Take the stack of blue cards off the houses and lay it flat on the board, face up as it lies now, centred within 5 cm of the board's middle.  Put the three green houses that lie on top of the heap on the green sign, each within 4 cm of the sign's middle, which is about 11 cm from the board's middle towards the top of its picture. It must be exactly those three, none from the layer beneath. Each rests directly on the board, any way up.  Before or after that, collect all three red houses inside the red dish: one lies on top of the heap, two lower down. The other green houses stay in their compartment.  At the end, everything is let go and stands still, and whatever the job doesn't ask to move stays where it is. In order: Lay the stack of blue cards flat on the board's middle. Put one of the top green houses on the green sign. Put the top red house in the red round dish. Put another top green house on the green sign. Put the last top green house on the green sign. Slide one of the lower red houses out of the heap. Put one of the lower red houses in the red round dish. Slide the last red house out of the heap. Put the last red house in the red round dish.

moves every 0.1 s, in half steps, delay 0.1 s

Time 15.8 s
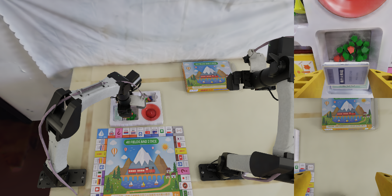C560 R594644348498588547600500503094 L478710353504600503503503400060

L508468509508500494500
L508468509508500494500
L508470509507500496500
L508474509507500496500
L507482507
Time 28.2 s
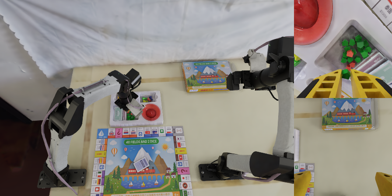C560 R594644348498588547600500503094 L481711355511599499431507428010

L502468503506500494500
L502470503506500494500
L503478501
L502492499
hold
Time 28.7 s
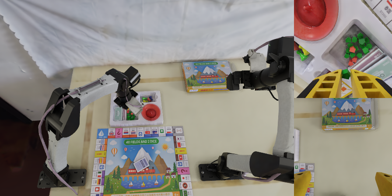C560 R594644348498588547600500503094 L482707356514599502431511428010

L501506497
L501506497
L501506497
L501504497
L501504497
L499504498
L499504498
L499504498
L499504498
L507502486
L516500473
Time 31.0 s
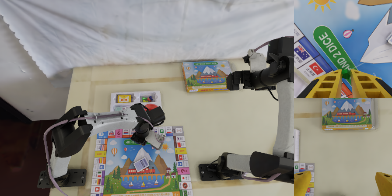C560 R594644348498588547600500503094 L500716314507600493452497412010

L509526506504490502500
L502522503504492502500
L501522502503494505500
L498522501502496506500
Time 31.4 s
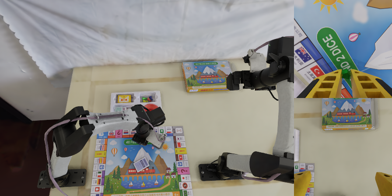C560 R594644348498588547600500503094 L501718315508599494456498410010

L500518500503496505500
L500518500503498505500
L499516503
L500512500
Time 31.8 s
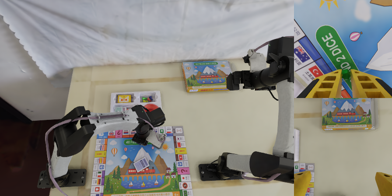C560 R594644348498588547600500503094 L500719315507600495457498410010

L502506499
hold
hold
hold
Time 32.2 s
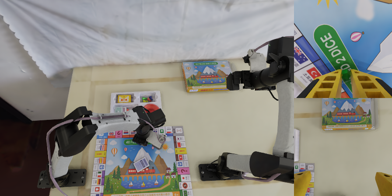C560 R594644348498588547600500503094 L500720315506600496457499410010

hold
L502498499500500500514
L502498499500500500509
L506482501502500496500
L508468504503500491500
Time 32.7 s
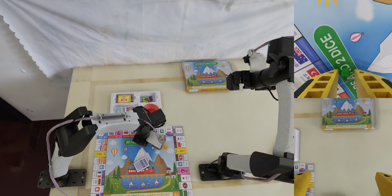C560 R594644348498588547600500503094 L500720315506600496457499410020

L512452507506500487500
L514436507508500483500
L512416526508486483500
L507406543509470485500
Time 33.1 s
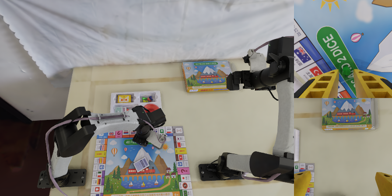C560 R594644348498588547600500503094 L501718315508600497457501410020

L493416577504440492500
L476424609502412496500
L458444636500390500500
L444470640496378505500
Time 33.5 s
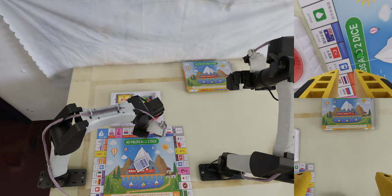C560 R594644348498588547600500503094 L499708325510600500485501401020

L439492626491384508500
L441500613489392509500
L455496585494416506500
L469492561498436504500
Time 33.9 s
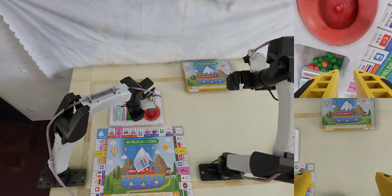C560 R594644348498588547600500503094 L489708345503600499541498409020

L479496533499460503500
L484504520498474501500
L484514513497484502500
L479524509495488503500
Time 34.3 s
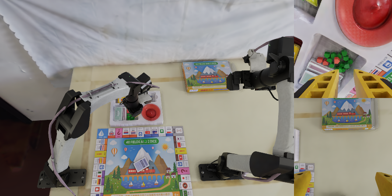C560 R594644348498588547600500503094 L487709349501600498559498419020

L479530509498492504500
L480534506498494504500
L486526507498496501500
L491518511500496500500
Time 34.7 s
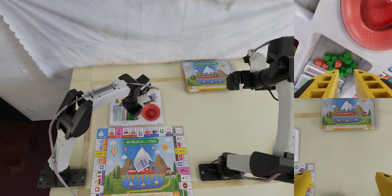C560 R594644348498588547600500503094 L485713349500600497561498421020

L492510513
L489506509
L487504509
L487504509
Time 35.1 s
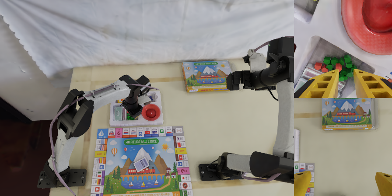C560 R594644348498588547600500503094 L486715350500600497561498421020

L487504509
L488504508
L489504505
L494502502
hold
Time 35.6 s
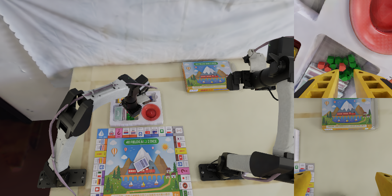C560 R594644348498588547600500503094 L484715351500600497562498422020

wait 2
L498502504
L496506508502498499500
L496510508
L495514503498498501500
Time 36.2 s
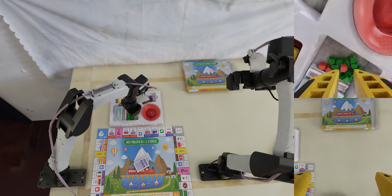C560 R594644348498588547600500503094 L484716351501600498563498422020

L497514499
L500514500
L501508502
L503504501
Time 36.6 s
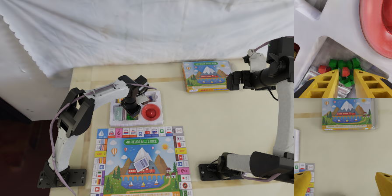C560 R594644348498588547600500503094 L484718351500600497563498422019

hold
hold
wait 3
L501500502500500500495
L501500502500500500495
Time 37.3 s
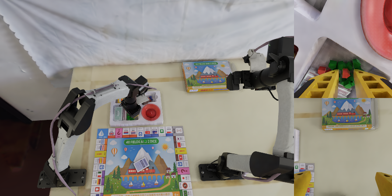C560 R594644348498588547600500503094 L484718351500600497563498423018

L501500502500500500492
L501498502500500500493
L501496502500500500495
L501496502500500500495
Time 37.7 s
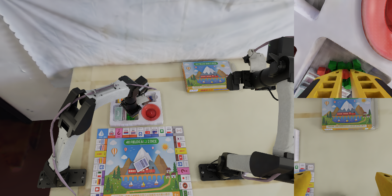C560 R594644348498588547600500503094 L484719351499600496563497423009

L501496502502500499495
L501496502502500499495
L504488502503500498506
L505478504505500497500
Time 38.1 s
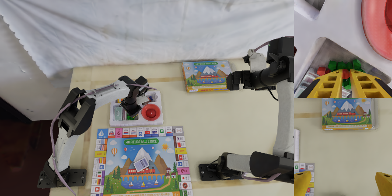C560 R594644348498588547600500503094 L484719351499600496563497423009

L508458509509500492500
L512440511512500490500
L513422513514500486500
L515406516520500482500
L514414514518500483500
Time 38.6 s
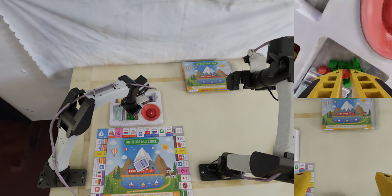C560 R594644348498588547600500503094 L484717352501600498563498423009

L509434511514500488500
L507454507509500492500
L506464506507500493500
L506464506507500493500
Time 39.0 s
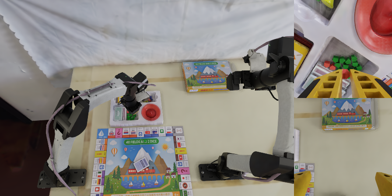C560 R594644348498588547600500503094 L485712353504600501563498423009

L506464506507500493500
L506466506507500493500
L505472504506500494500
L502486503
hold
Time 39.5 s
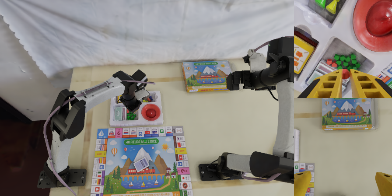C560 R594644348498588547600500503094 L486707353507600505563499423009

hold
hold
L517510496498496501500
L534516490497490502500
L575538479492462506500
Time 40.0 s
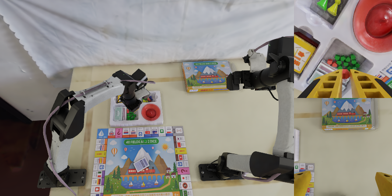C560 R594644348498588547600500503094 L486706354508599506565499424009

L605570467482438512500
L607594458478426514500
L588596463480420513500
L545562477487428509500
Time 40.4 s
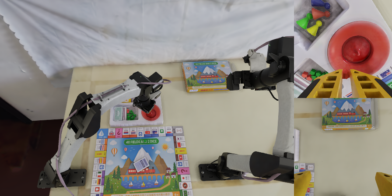C560 R594644348498588547600500503094 L504710351506600503582497442009

L518532488493438507500
L499522491493458507500
L499528491496476508500
L495538489494488509500
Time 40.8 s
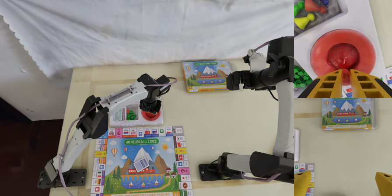C560 R594644348498588547600500503094 L509711350506600503594495467009

L492542488493494512500
L491542487493498512500
L492542488495500511500
L492536491494502509500
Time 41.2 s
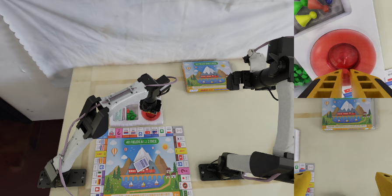C560 R594644348498588547600500503094 L509712350505600502596496472009

L492526491496502508500
L494516494
L496506498
L498502497
